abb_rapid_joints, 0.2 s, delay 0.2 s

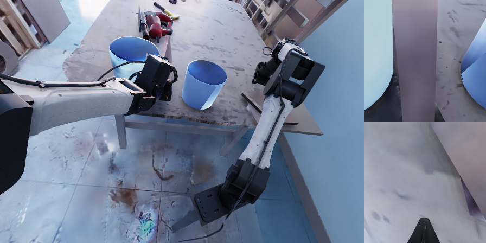R joints -46 150 139 -55 -6 78, 426 -733 53, 36 -23 -90, -75 50 -43, 0. L joints -57 141 112 -2 -19 -22, 411 -222 102, 71 -50 -49, -49 -86 16, 11. Camera -28 -34 507, 51 -39 -77, -37 -91 21
T_ROB_R: MoveAbsJ [-46.5,149.6,139.1,-54.7,-5.8,78.3], vmax, fine, tool0;
T_ROB_R: g_MoveTo 0.0;
T_ROB_L: MoveAbsJ [-57.0,141.4,112.3,-1.9,-19.0,-21.9], vmax, fine, tool0;
T_ROB_L: g_MoveTo 10.9;

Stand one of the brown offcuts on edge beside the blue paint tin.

T_ROB_L: MoveAbsJ [-56.7,143.5,109.9,2.1,-22.1,-20.1], vmax, fine, tool0;
T_ROB_L: g_MoveTo 0.0;
